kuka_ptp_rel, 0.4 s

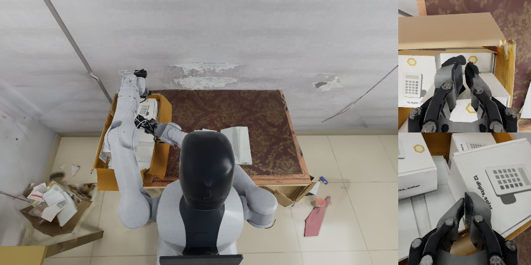R joints 158 108 -151 -66 -63 -1 49, 489 309 254, 52 72 -46, 85 -43 30, 0. L joints 149 74 -117 -35 -60 -3 -55, 688 313 268, 46 -2 -89, -5 -100 0, 0. Camera -110 22 1267, 47 -3 -88, -2 -100 2

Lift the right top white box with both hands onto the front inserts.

R: PTP_REL {A1 0.05, A2 0.23, A3 -0.69, A4 -6.51, A5 0.39, A6 2.56, A7 7.48}
L: PTP_REL {A1 -7.37, A2 -2.82, A3 1.05, A4 -10.62, A5 0.55, A6 2.66, A7 -1.82}
